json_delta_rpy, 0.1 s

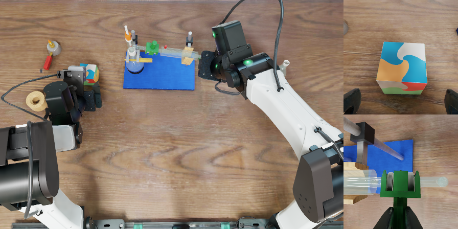R 424 -71 161, 49 26 -83, -3 -95 -31, 12. L 419 287 56, 84 -4 -54, -5 -100 0, 78. Camera 31 33 906, 32 -1 -95, -1 -100 1

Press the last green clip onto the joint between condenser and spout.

{"right": {"grip": 0.26}}
